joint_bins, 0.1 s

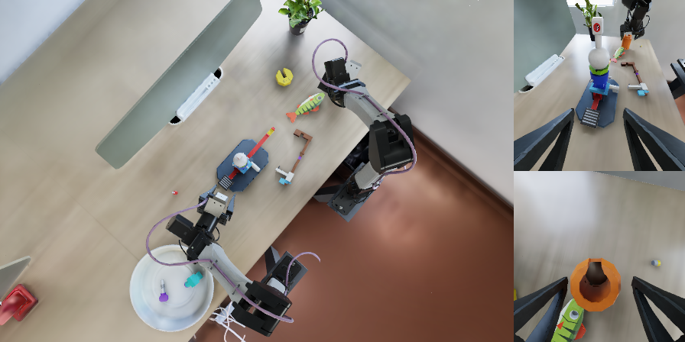R joints -32 102 60 -26 21 41, 294 -470 68, 10 -49 -87, -97 -23 1, 85. L joints 5 96 57 -31 63 67, 342 100 160, 24 -87 -43, -97 -26 -1, 63. Camera 240 50 1176, 7 -7 -100, -75 -66 0

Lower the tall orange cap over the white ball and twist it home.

128 128 128 128 128 128 245 128 128 128 128 128 128 178
